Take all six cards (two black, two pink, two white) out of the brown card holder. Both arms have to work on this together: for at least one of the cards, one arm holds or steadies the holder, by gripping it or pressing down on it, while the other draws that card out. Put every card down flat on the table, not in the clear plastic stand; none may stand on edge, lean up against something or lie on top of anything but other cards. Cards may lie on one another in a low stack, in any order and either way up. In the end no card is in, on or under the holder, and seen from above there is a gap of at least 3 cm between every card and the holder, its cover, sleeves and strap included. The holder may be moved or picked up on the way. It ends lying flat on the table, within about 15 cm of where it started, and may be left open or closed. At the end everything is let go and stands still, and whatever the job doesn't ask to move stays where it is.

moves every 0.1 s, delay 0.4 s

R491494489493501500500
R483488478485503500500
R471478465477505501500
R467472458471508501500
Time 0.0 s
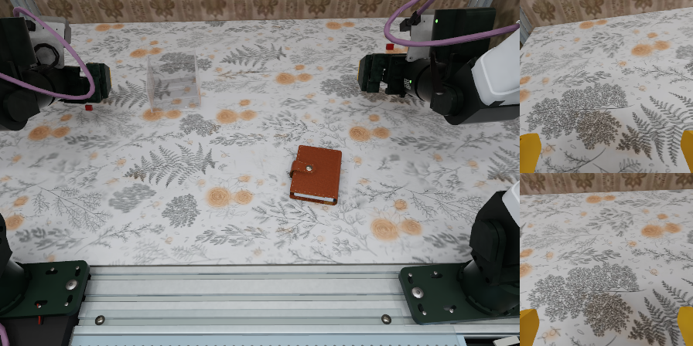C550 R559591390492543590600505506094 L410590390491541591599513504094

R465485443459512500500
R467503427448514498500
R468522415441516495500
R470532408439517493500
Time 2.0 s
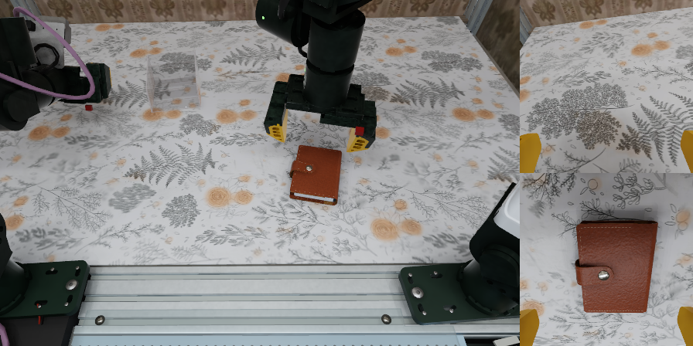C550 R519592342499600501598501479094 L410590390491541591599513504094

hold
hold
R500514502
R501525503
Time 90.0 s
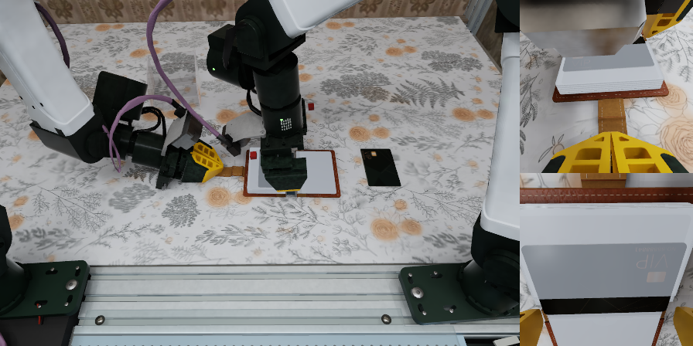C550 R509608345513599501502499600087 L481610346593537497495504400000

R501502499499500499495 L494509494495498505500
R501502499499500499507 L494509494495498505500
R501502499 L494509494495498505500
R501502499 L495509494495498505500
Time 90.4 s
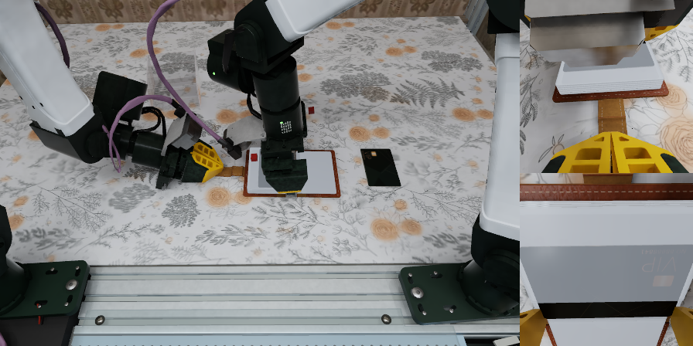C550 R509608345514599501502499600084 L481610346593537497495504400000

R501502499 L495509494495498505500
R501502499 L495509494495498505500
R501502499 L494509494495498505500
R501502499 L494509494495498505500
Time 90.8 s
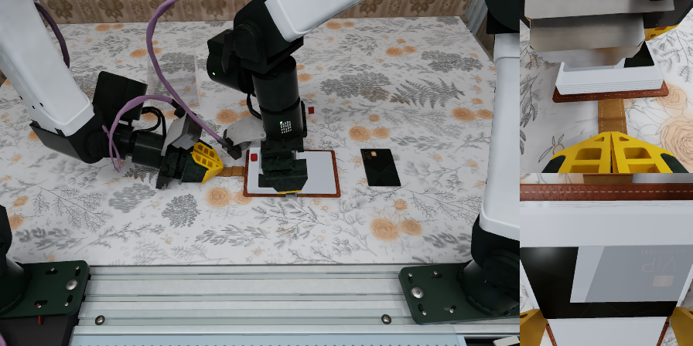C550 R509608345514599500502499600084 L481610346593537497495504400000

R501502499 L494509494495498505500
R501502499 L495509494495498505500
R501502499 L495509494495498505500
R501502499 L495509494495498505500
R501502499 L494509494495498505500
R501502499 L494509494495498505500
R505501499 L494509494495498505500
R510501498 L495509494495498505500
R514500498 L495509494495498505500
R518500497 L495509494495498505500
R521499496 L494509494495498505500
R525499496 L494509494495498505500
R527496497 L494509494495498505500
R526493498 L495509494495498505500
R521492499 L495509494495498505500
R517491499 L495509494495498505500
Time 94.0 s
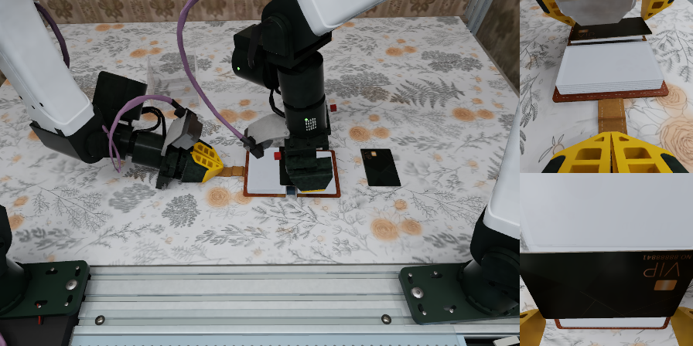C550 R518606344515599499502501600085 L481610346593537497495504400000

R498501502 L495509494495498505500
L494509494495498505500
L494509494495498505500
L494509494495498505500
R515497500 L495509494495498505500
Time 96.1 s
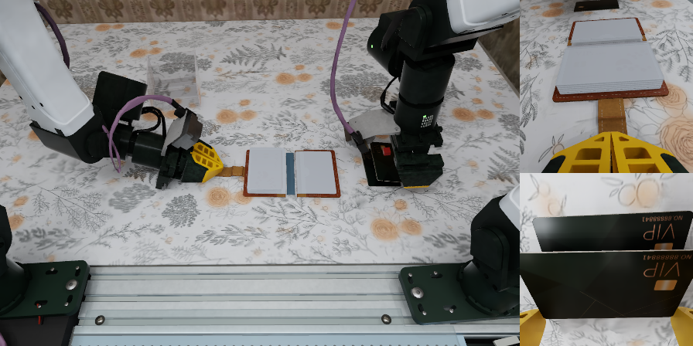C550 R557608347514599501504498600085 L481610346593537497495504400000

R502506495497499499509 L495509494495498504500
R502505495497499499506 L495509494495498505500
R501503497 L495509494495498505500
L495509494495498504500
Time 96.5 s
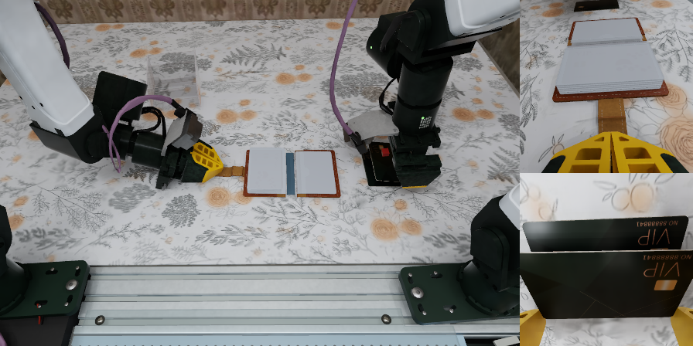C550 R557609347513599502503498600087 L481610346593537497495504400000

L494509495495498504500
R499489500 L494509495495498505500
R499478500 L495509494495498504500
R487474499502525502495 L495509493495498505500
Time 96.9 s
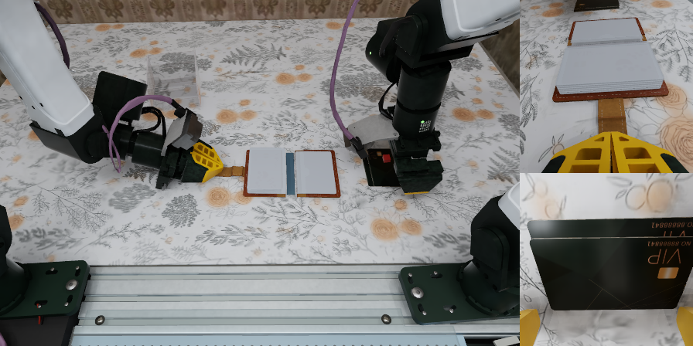C550 R557610346514599500502500600093 L481610346593537497495504400000

R475472500506549503495 L495509493495498505500
R460473499508570505494 L495509494495498504500
R451474495508581506494 L495509494495498504500
R440475494507588508494 L495509494495498504500
R431477493507594509494 L495509494495498504500
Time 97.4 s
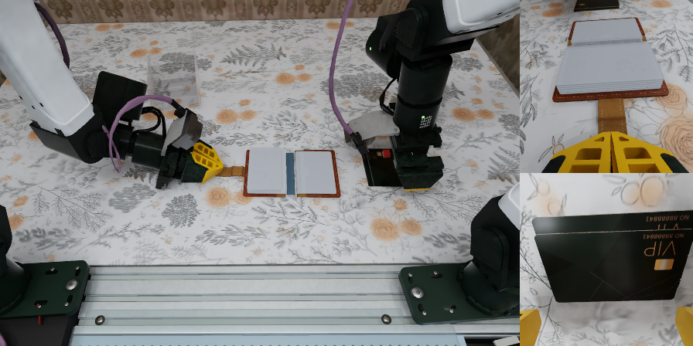C550 R556607347514599499517499599088 L481610346593537497495504400000

R420482492505592509494 L495509494495498505500
R410487491504590509494 L495509494495498504500
R405493490502572507494 L495509494495498504500
R403498491501555506494 L495509495495498504500
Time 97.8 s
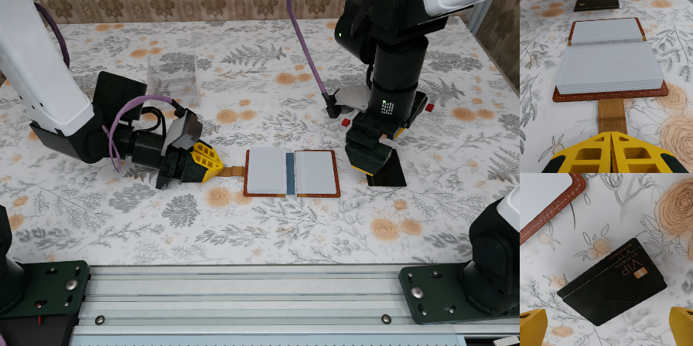C550 R542601348510599502573491568080 L481610346593537497495504400000

R411503491500539505494 L495509494495498504500
R428507491499526504494 L495509494495498504500
R450506494498518502494 L495509494495498505500
R457505497499513502494 L495509494495498505500
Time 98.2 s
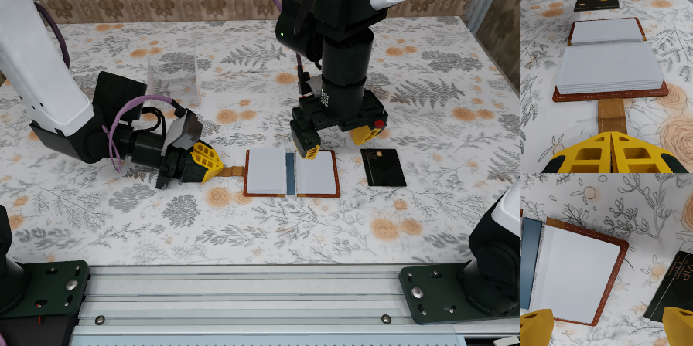C550 R519600347506600503598494519071 L481610346593537497495504400000

R467504497498509502494 L495509494495498504500
R477505495498506501494 L494509494495498504500
R484506497497504500494 L495509494495498504500
R485506498497503500494 L495509494495498504500
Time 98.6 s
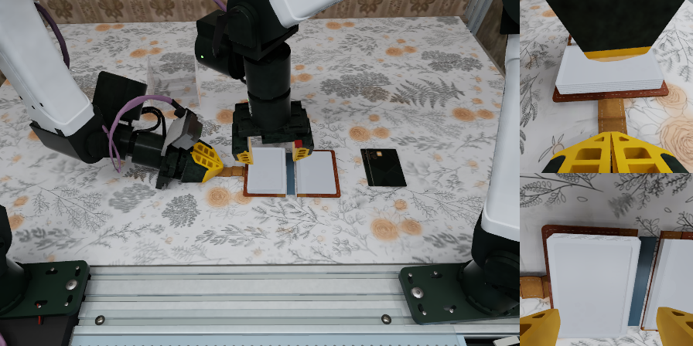C550 R501604346504600502600495503064 L481610346593537497495504400000

R486503498498502500494 L495509494495498504500
R489499496498502501494 L495509494495498504500
R491496495498502501494 L495509494495498504500
R491495494498502501494 L495509494495498504500
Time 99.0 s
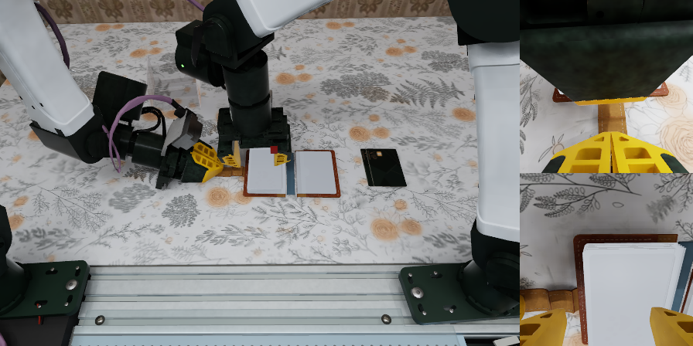C550 R495607346505600502600495499055 L481610346593537497495504400000

R492496494498502501494 L495509494495498505500
R493496494498502501494 L495509494495498504500
R495498494498502500494 L495509494495498504500
R498499495498501500494 L495509494495498504500
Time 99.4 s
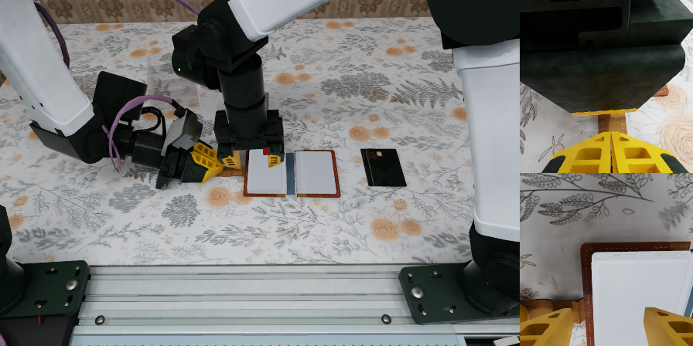C550 R494608347506600501600494499045 L481610346593537497495504400000

R500500496499501500494 L495509494495498504500
R501500498499500500494 L495509494495498504500
R501500499500500500494 L495509494495498504500
R501500499500500500494 L495509494495498504500
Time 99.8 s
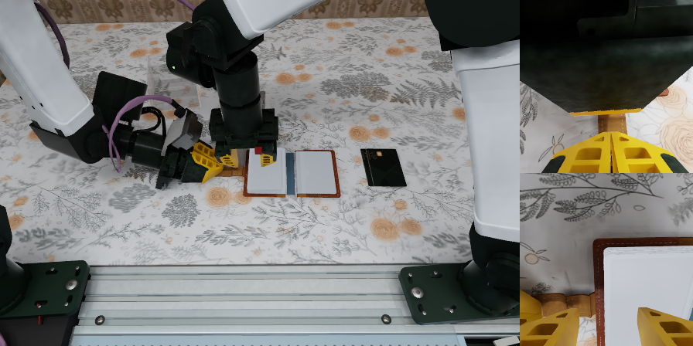C550 R492607346505600501600495498038 L481610346593537497495504400000

R501500500500500500494 L495509494495498504500
R501500500500500500494 L495509494495498504500
R501500500500500500494 L495509494495498504500
R501500500500500500494 L495509494495498504500
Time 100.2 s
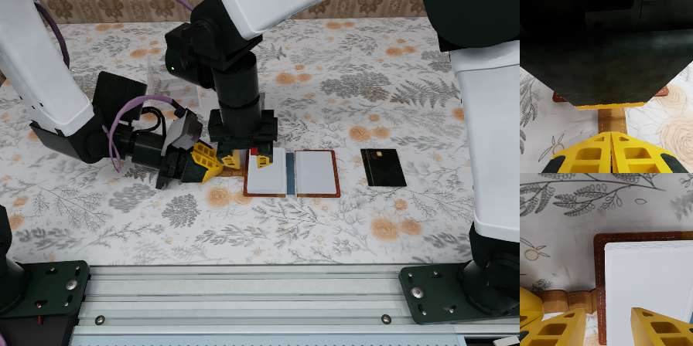C550 R492607346505600500600495497028 L481610346593537497495504400000

R501500500500500500494 L495509494495498504500
R501500500500500500494 L495509494495498504500
R501500500500500500494 L495509494495498504500
L495509494495498504500
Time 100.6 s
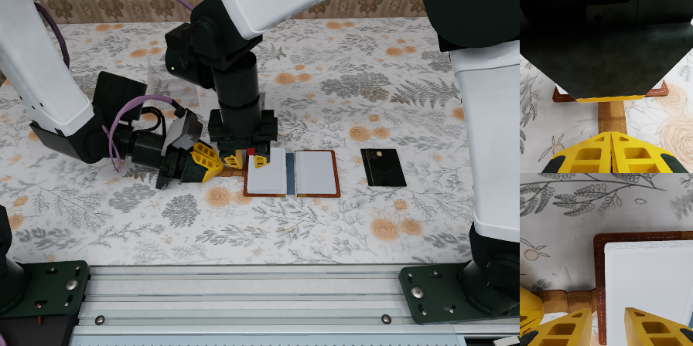C550 R492607346505600500600495497020 L481610346593537497495504400000

L495509494495498504500
L495509494495498504500
L495509494495498504500
R501502500500500499500 L495509494495498504500
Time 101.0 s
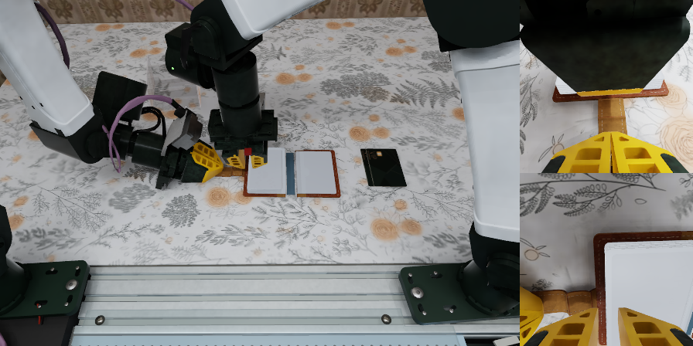C550 R492607346505600500600495497012 L481610346593537497495504400000

R501504500 L495509494495498504500
R501504500 L495509494495498504500
R501504500 L495509494495498504500
R500504500 L495509494495498504500
R499503501 L495509493495498504500
R499503501500500499494 L495509493495498504500
R499503501500500499494 L495509493495498504500
R499503500 L495509494495498505500
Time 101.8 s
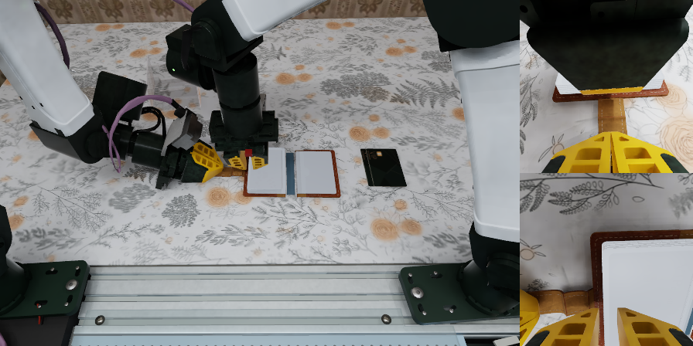C550 R493608345505600500600495497012 L481610346593537497495504400000

R499502500 L495509494494498505500
R499502500 L495509494494498505500
R499502500 L495510494494498505500
R496500500500499503500 L494510493494498505500
R493498500501499506500 L494510493494498505500
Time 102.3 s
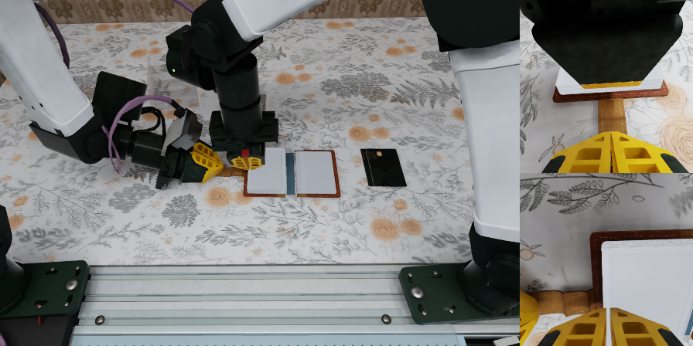C550 R493608345506600499600494497002 L481610346593537497495505400000

R492495500501499510500 L494510493494498505500
R492491501501498514500 L495510493494498505500
R499486500501499518500 L495510493494498505500
R505481500500500521500 L494510493494498505500
R504482500500499517500 L494510494494498505500
R499482505502498513500 L494510494494498505500
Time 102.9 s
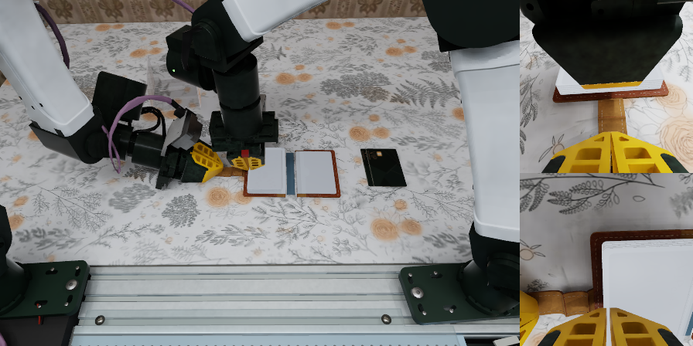C550 R493608345504600500600496497002 L481610346593537497495505400000

R490481509505497512500 L495510493494498505500
R490482508505497510500 L494510492494498505500
R493482507504498509500 L494510493494498505500
R494482508505498508500 L494510494494498505500
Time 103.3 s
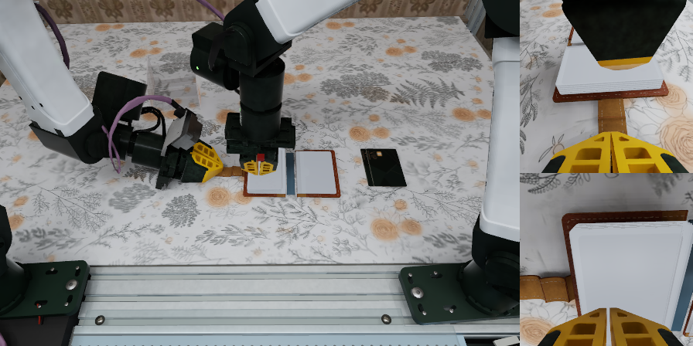C550 R496608342495600497600505495002 L481610346593537497495505400000

R495484507504499507500 L495509494494498505500
R497489506503499505500 L495510493494498505500
R499496503 L495510492494498505500
L494510493494498505500
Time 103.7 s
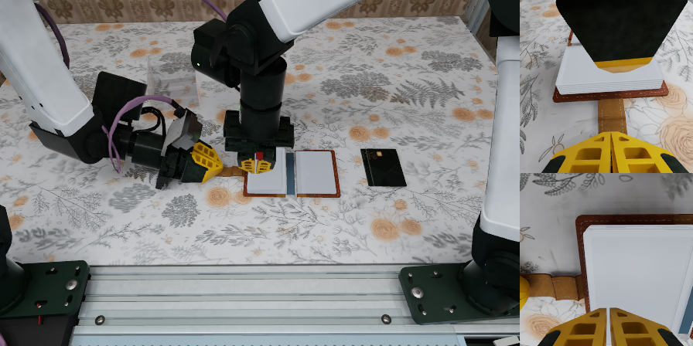C550 R495607343491600497599509496002 L481610346593537497495505400000

L494510494494498505500
L495509494494498505500
L495510493494498505500
R502501498501501489512 L494510493494498505500
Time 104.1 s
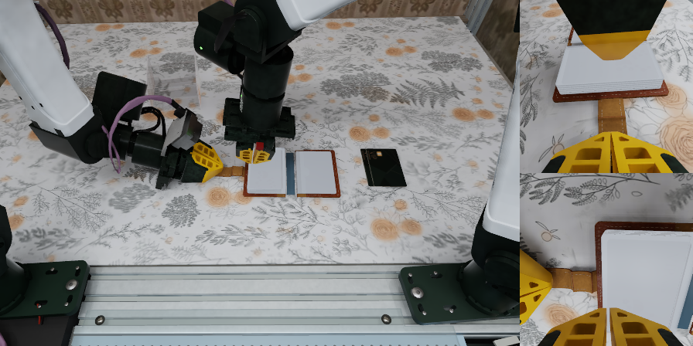C550 R494603344485599500599515498002 L481610346593537497495505400000

R503502496501501479512 L494510493494498505500
R500505499501502480500 L494510494494498505500
R501514498499502482500 L495510493494498505500
R509520496498502484500 L494510493494498505500
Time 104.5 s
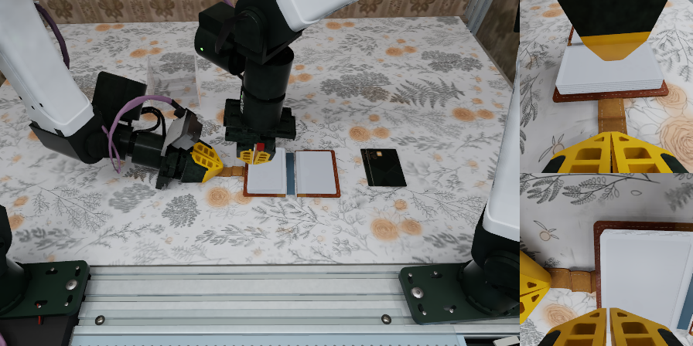C550 R494603344485599500599515498004 L481610346593537497495505400000

R507520499498502486500 L494510493494498505500
R505515500499502489500 L494510494494498505500
R504510500500502491500 L495510493494498505500
R506508498500502492500 L495510493494498505500
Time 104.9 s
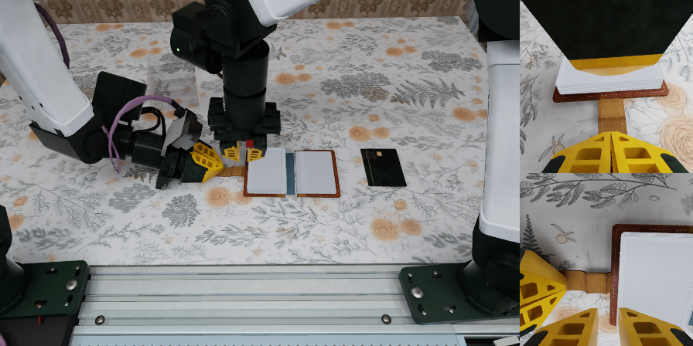C550 R491604345495600500600505499013 L481610346593537497495505400000

R506507498500502492500 L494510492494498505500
R505507498500502492500 L494510494494498505500
R505507498500502492500 L494510494494498505500
R505507497500501493500 L495509494494498505500
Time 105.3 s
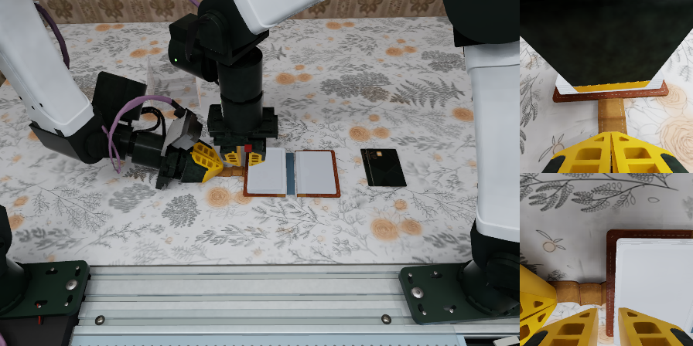C550 R491606345498600499600502499013 L481610346593537497495505400000

R505505497500501495500 L495510492494498505500
R504502499 L495510492494498505500
L494510493494498505500
L494509494494498505500
L494509494494498505500
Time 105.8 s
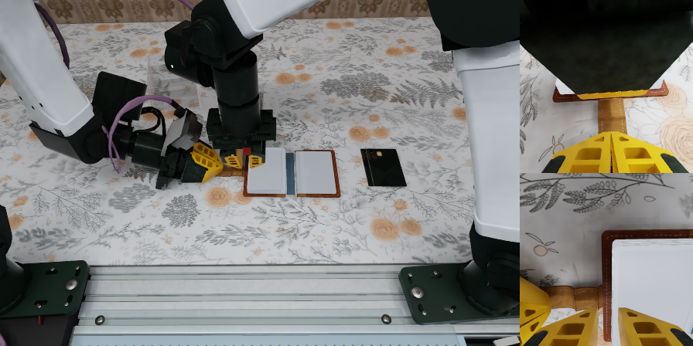C550 R492607345504600499600496498013 L481610346593537497495505400000

L495510493494498505500
R499503500 L495510493494498505500
R499506500499499499500 L494510493494498505500
R499506500 L494510494494498505500
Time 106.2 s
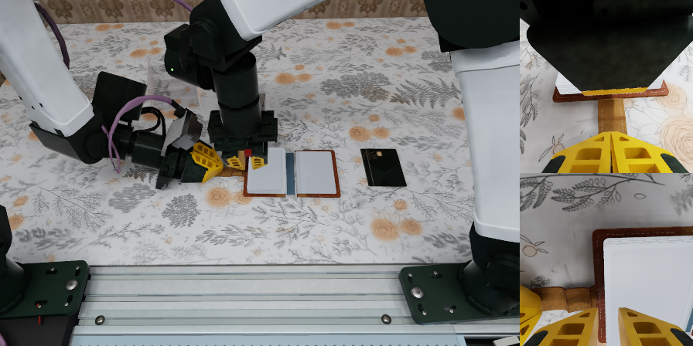C550 R492607345505600500600495497013 L481610346593537497495505400000

R499504500 L494510494494498505500
R499502500 L495510493494498505500
R499502500 L495510492494498505500
R499502500500500500492 L494510492494498505500
R499502500500500501492 L494510494494498505500
R499502500 L495509495494498505500
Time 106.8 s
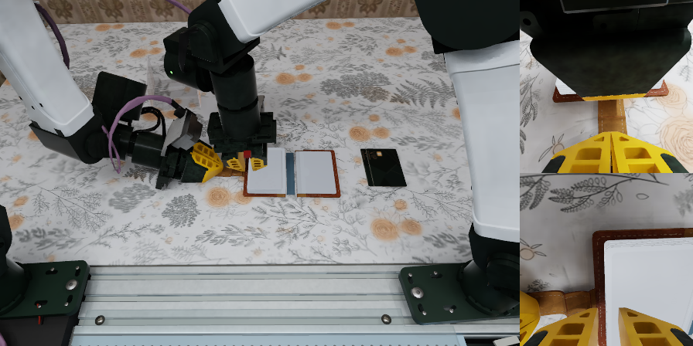C550 R492608345506600499600494497013 L481610346593537497495505400000

R499503500 L495509494494498505500
R499503500 L494510492494498505500
R499502500 L494510493494498505500
R497500501500499504500 L494510493494498505500
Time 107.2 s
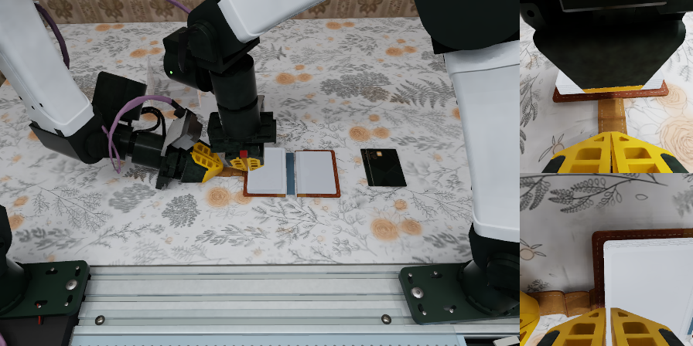C550 R492608345507600499600493497003 L481610346593537497495505400000

R496498502501499507500 L495509494494498505500
R495494502501499511500 L495510493494498505500
R494490501500498515500 L494510493494498505500
R500485500500499518500 L494510493494498505500
R506480500500499520500 L494510494494498505500
R505481500500499516500 L495510493494498505500
R505483499499499510500 L495510493494498505500
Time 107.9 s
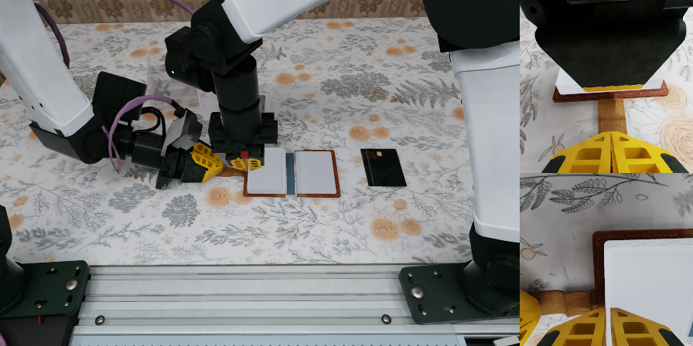C550 R492608345503600501600497497003 L481610346593537497495505400000

R504488499499499504500 L494510493494498505500
R504489499499499503500 L494510494494498505500
R505489500 L494510494494498505500
R505489500 L495510493494498505500
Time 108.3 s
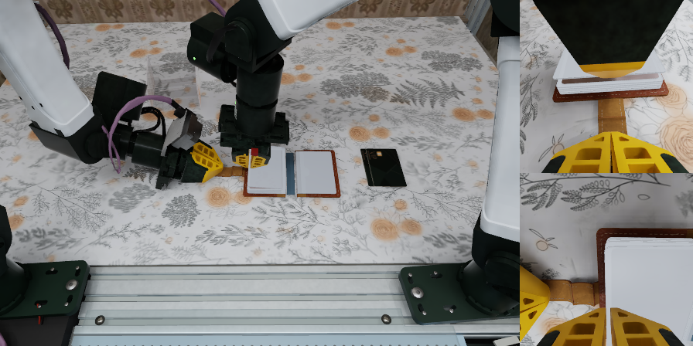C550 R493606345487599501599513497003 L481610346593537497495505400000

R504490500 L494510492494498505500
R504491499 L494510492494498505500
R503495499 L494510494494498505500
R503498499 L495509494494498505500
